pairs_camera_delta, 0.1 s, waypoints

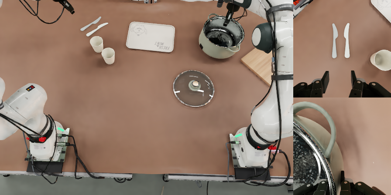R 503 -473 1418, -4 49 87, 38 -80 47, 19. L -431 -494 1251, 18 23 96, 69 66 -29, 46. Camera 1180, 2 -41 -91

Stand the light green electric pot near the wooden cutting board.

R: position x=-1 y=+2 z=+3 rotation rx=+0.8 ry=-0.1 rz=+0.0 grip=-19 | L: position x=+0 y=+0 z=+0 rotation rx=+0.6 ry=+0.3 rz=-0.3 grip=-1
